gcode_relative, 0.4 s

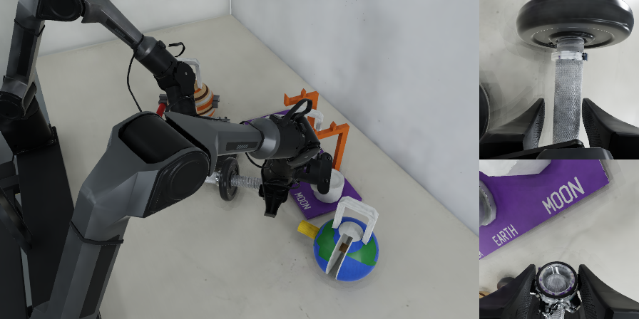R 418 -105 55, 7 39 -92, -60 -72 -35, 45. L 298 8 31, -13 -67 -73, -58 -55 61, 41. Camera 126 -558 669, 31 64 -71, 89 -45 -1

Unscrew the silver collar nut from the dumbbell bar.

T1 G91 G1 X0.0 Y0.0 Z0.0 A0.0 B0.0 C0.0 S0.0
T2 G91 G1 X-0.1 Y-1.2 Z-0.6 A9.0 B-8.6 C1.3 S41.7
